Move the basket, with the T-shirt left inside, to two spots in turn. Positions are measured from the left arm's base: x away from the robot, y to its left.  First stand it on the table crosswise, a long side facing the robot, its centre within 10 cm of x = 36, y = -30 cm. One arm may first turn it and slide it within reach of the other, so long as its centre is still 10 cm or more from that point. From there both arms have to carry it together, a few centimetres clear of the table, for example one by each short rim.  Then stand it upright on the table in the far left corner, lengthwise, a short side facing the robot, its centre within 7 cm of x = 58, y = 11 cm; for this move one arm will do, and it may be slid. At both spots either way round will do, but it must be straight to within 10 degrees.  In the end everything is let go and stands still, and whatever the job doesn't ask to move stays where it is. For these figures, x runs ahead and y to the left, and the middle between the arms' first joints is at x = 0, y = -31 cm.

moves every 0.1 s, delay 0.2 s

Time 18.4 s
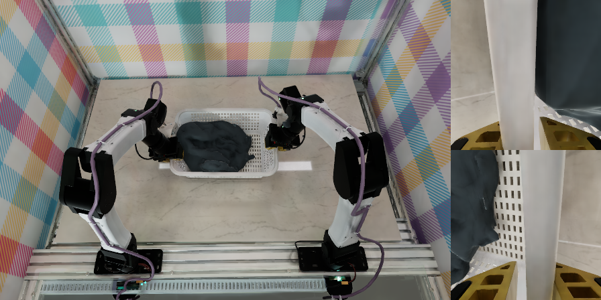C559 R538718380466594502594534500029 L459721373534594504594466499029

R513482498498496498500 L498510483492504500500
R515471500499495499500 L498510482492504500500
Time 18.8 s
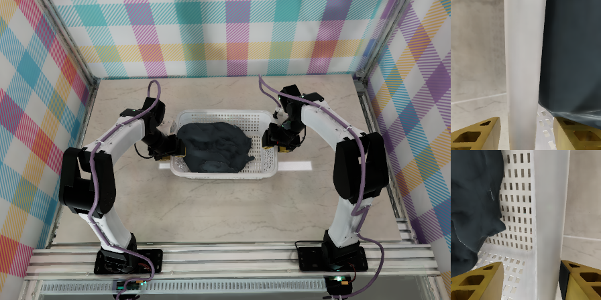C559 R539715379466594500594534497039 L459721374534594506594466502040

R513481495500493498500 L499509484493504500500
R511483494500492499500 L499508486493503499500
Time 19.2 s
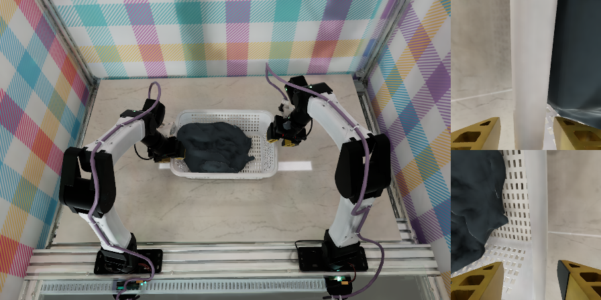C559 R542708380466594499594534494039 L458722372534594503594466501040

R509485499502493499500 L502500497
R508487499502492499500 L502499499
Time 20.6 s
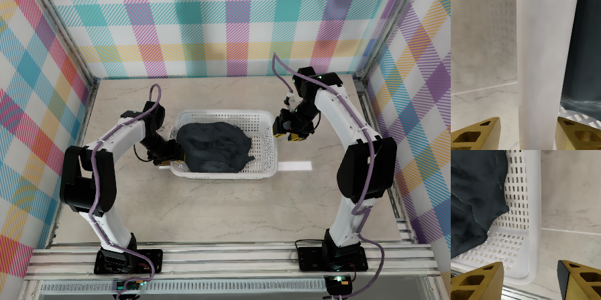C559 R545700379466594498594534498039 L458723370534594499594466501040

R501503500
R501503500
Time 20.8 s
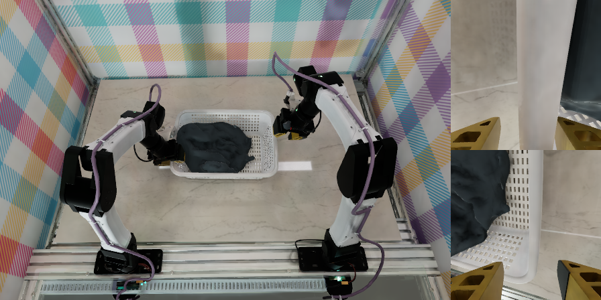C559 R545699380466594499594534500039 L458723370534594499594466501040

R501503500
R501503500
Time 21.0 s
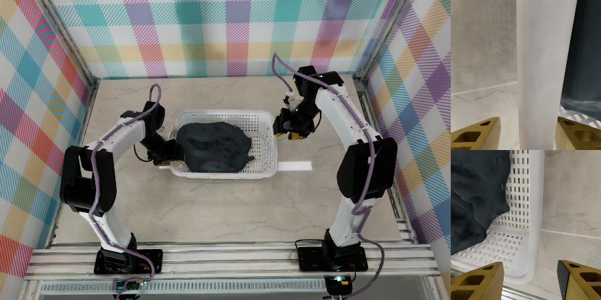C559 R545699380466594499594534501039 L458723370534594499594466501040

R501502500
R500502500
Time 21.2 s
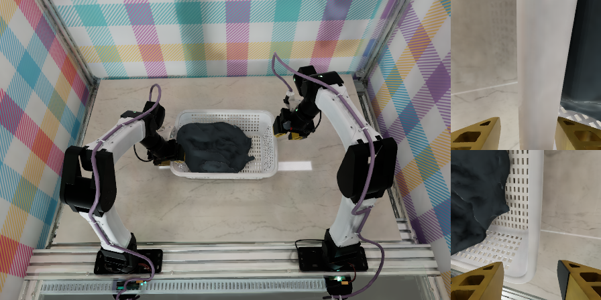C559 R546699380467594499594533501039 L458723370534594499594466501040

R500502500
R500502500
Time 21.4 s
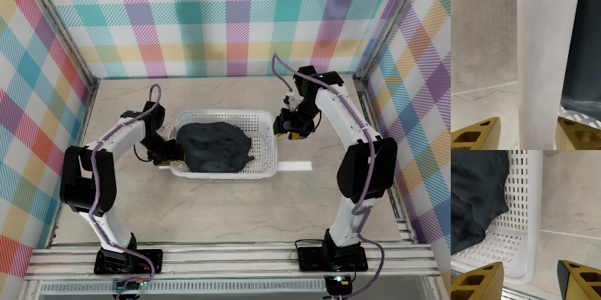C559 R546699380467594499594533501039 L458723370534594499594466501040

R500502499 L500499501500500500460
R500502499 L500499501500500500460
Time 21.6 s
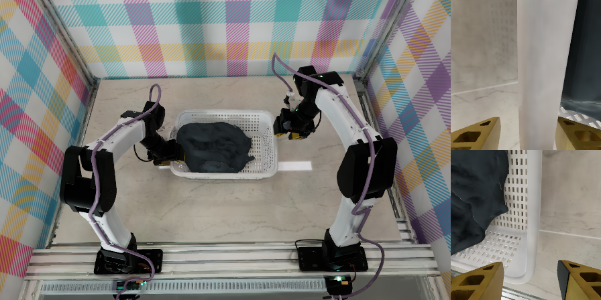C559 R546699380467594499594533501039 L458723370534594499594466501040

R500502500 L499499501500500500484
R500502500 L496500501500499502490
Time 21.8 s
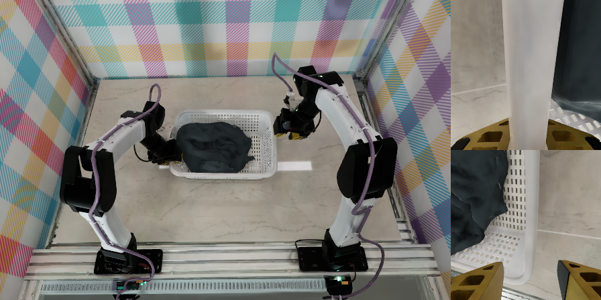C559 R546699380467594499594533501039 L459723370536593499593464500014

R500502499 L490498502500495502490
L485496504500491502490
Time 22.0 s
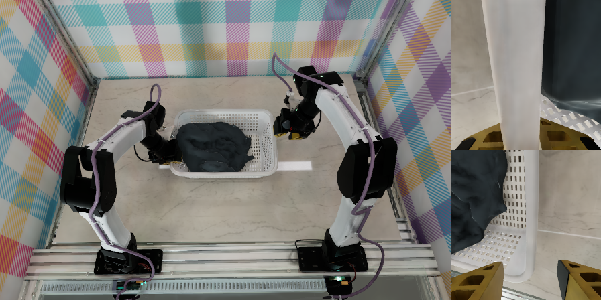C559 R546699380467594499594533501039 L460723370537593499593463499011

L474496507500483502490
L465495510500475502490
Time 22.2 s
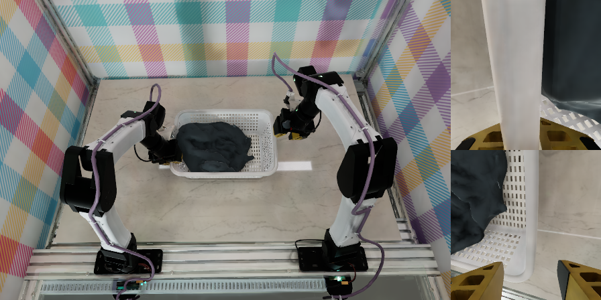C559 R546699379467594498594533501039 L459723370537593499593463500011

L459496511500470502490
L459496513500468502490
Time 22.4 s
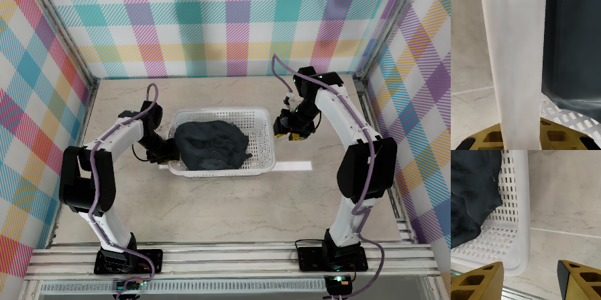C559 R546700379467594498594533501039 L457723371537593500593463505011

L461497515501468502490
L462497516501468503490
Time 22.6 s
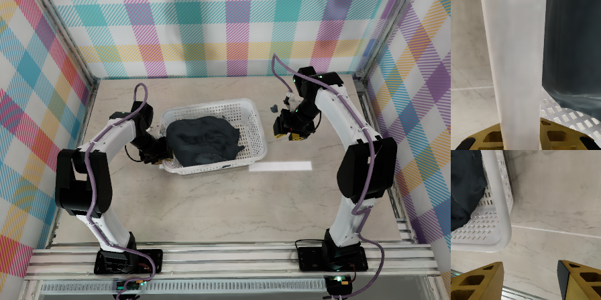C559 R546700379467594498594533501039 L451722372537593504591463518011

L462497517501468503490
L461497517501467503490
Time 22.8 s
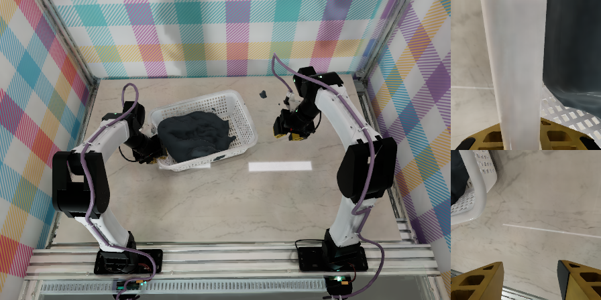C559 R546700379467594498594533501039 L446722374536593509588463531011

L461497518502467503490
L461497518502467503490
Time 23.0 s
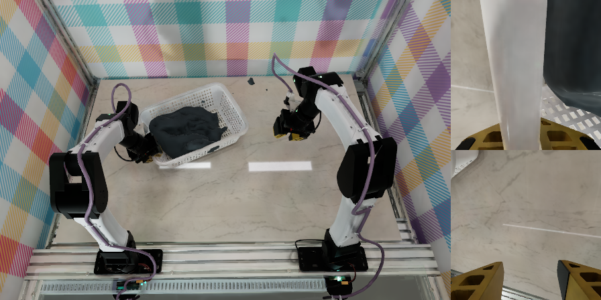C559 R546700379467594498594533501039 L441722376534593513583464543011

L462497518502467503490
L462497519501467503490
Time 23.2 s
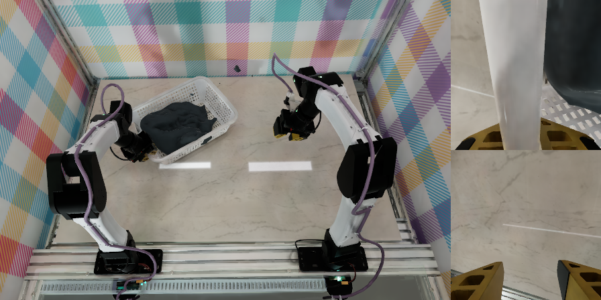C559 R546700379467594498594533501039 L436722378532593517576464555011

L463497520501466503490
L462497522501466503490
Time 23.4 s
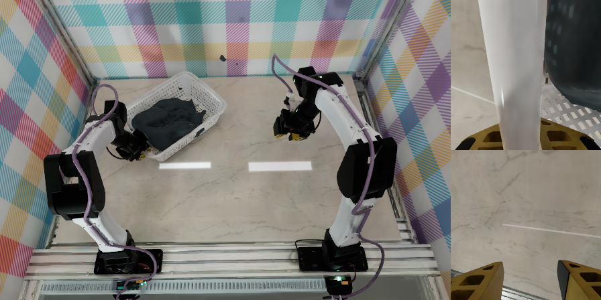C559 R546700379467594498594533501039 L432722380529593521567465565011

L462497524501466503490
L461498526501465504490
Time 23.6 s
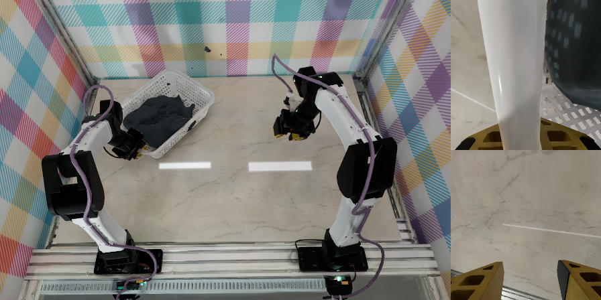C559 R546700379467594498594533501039 L428722382526593524558465574011

L461499527501465504490
L462499527501465504490
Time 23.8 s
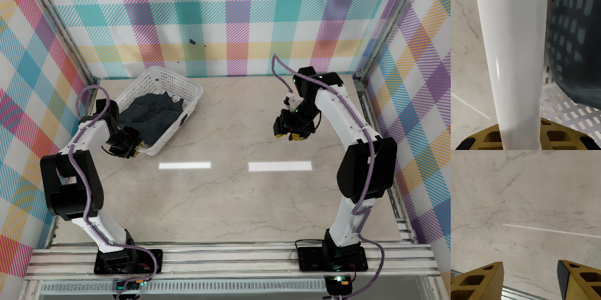C559 R546700379467594498594533501039 L424722384522594527547465581011

L462499527501465503490
L462499527500464503490
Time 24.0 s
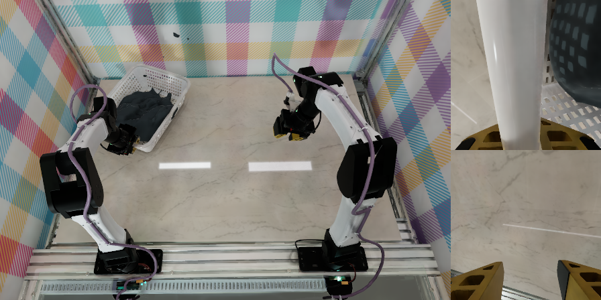C559 R546700379467594498594533501039 L421722387517594530535466587011

L466501523500468503490
L470504519500472503490
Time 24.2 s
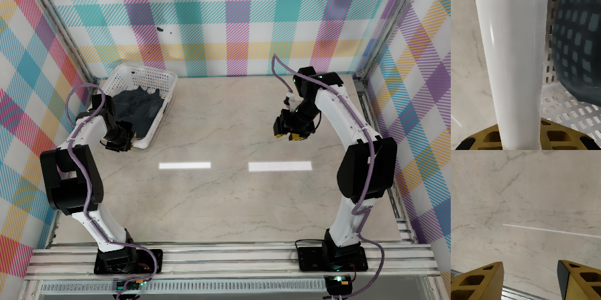C559 R546700379467594498594533501039 L417722390512594532523466591011

L476505511500480503490
L480505508500486503490
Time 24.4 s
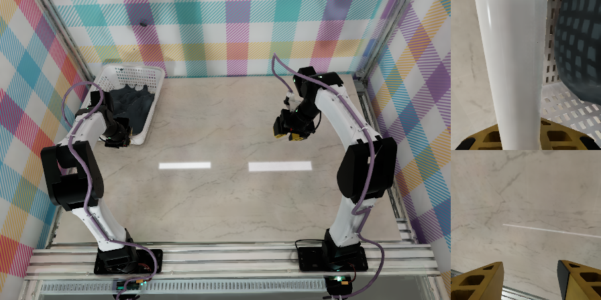C559 R546700379467594498594533501039 L414722394508594533511466593011

L483505505500490503490
L484505504500492503490
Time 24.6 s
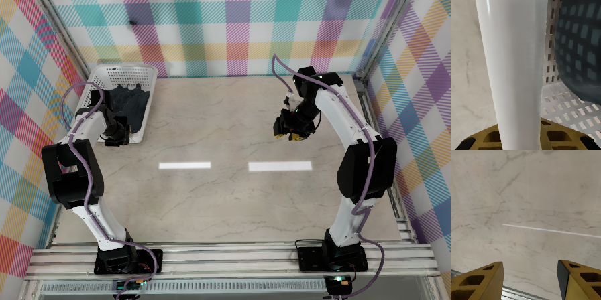C559 R546700379467594498594533501039 L413722395506594534504466594011

L485504502499493503530
L485504499499493503530
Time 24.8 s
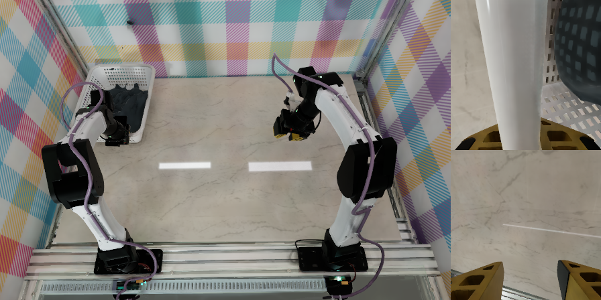C559 R546700379467594498594533501039 L412723396505594534502465594011

L486494496499495503522
L491484494499498502500
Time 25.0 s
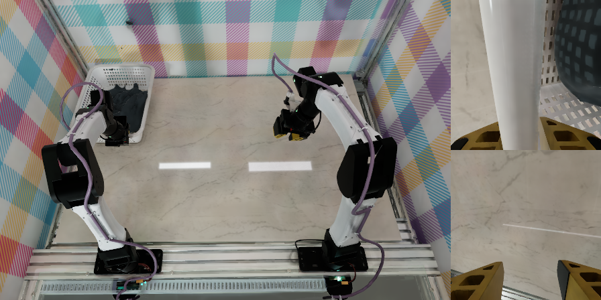C559 R546700379467594498594533501039 L411723395504594534500466594029

L494467489
L495448486
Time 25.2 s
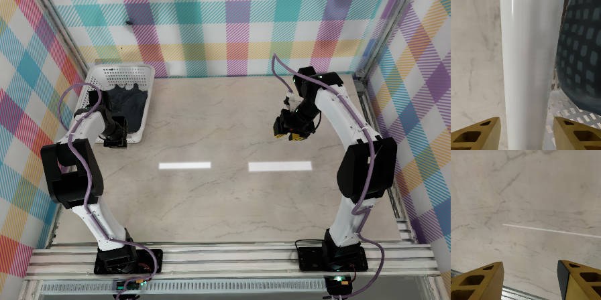C559 R546700379467594498594533501039 L410723395502594533498467594040

L495436487504500503500
L495435486505500503500
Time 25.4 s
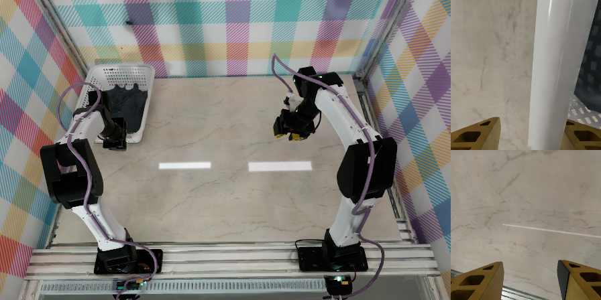C559 R546700379467594498594533501039 L410721392503595530497470595040

L496451487503500502500
L496468488
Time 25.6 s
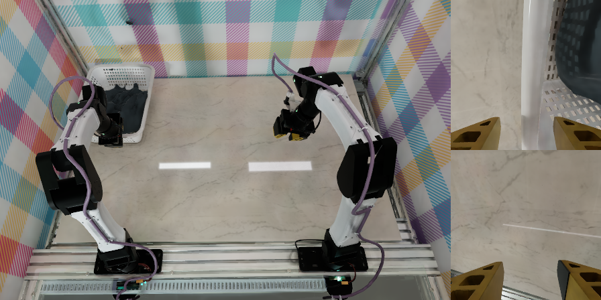C559 R546700379467594498594533501039 L410712391502595532497468595040

L496481492
L497486496
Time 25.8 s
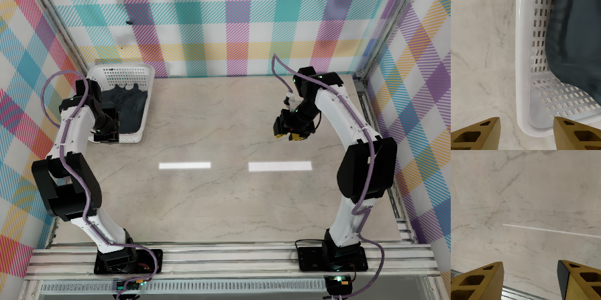C559 R546700379467594498594533501039 L409705389502594534496466594040

L496486500503501502500
L495485503504501503500
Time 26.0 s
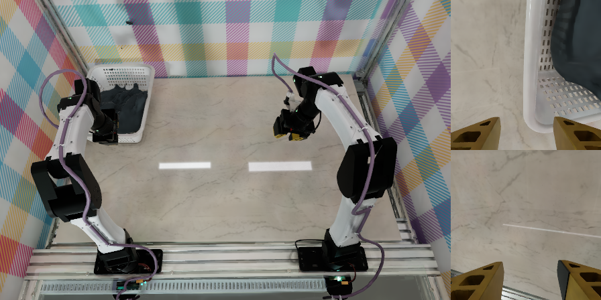C559 R546700379467594498594533501039 L410705388502595531496469595040

L495485503504501503500
L495484503504501503500
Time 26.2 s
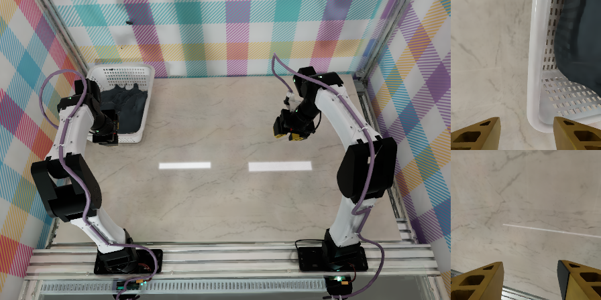C559 R546700379467594498594533501039 L410705387502595530496470595040

L496486503504501503500
L497489502503501502500
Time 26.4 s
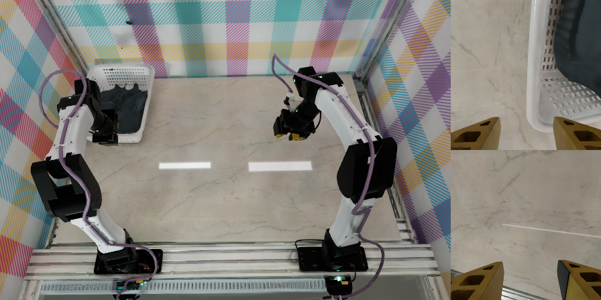C559 R546700379467594498594533501039 L410704387502595531496469595040

L498495501
hold
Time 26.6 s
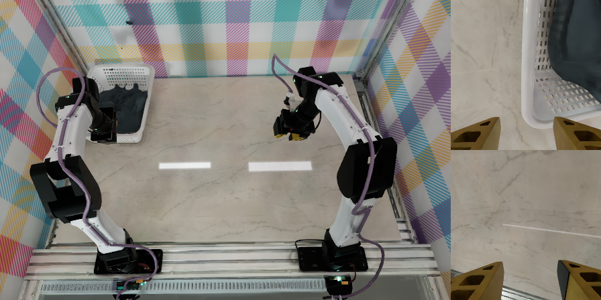C559 R546700379467594498594533501039 L409702388501594533496467594040

hold
hold
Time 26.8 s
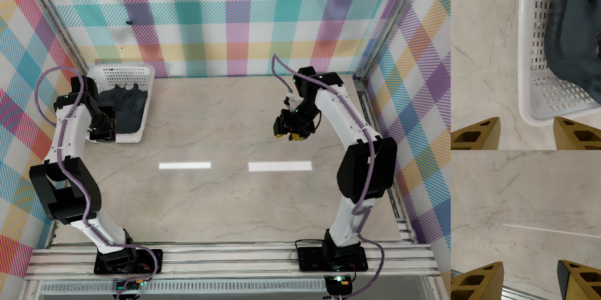C559 R546700379467594498594533501039 L409701388500594534497466594040

hold
hold
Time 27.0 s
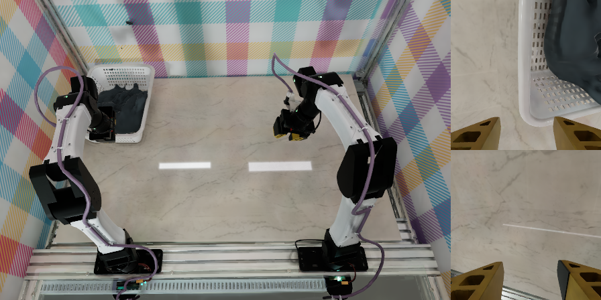C559 R546700379467594498594533501039 L409701388500594534497466594040

hold
hold
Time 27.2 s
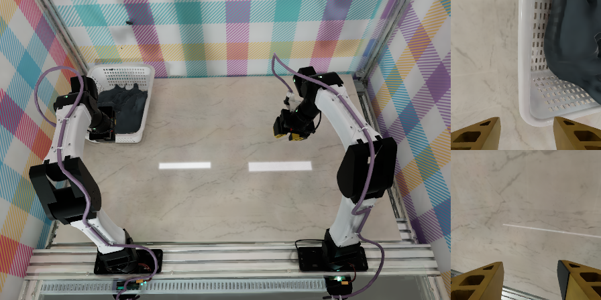C559 R546700379467594498594533501039 L409701388500594534497466594040

hold
hold
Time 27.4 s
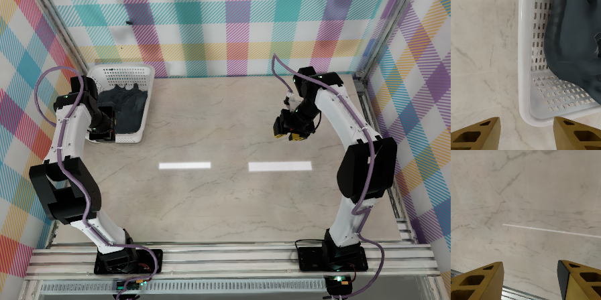C559 R546700379467594498594533501039 L409701388500594534497466594040

hold
hold
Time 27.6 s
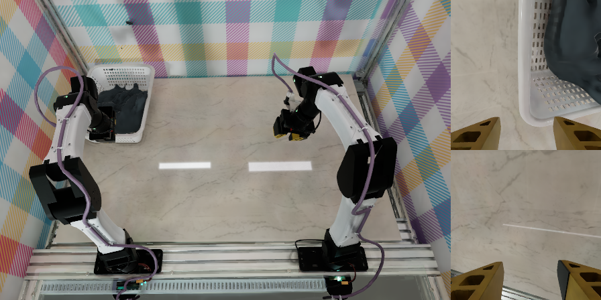C559 R546700379467594498594533501039 L409701388500594534497466594040

hold
hold
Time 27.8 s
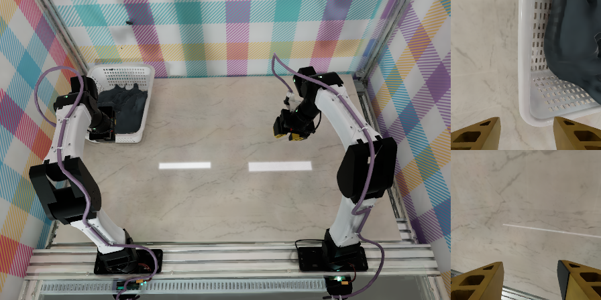C559 R546700379467594498594533501039 L409701388500594534497466594040

hold
hold
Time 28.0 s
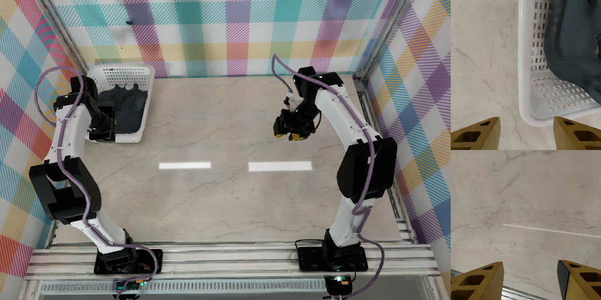C559 R546700379467594498594533501039 L409701388500594534497466594040

done
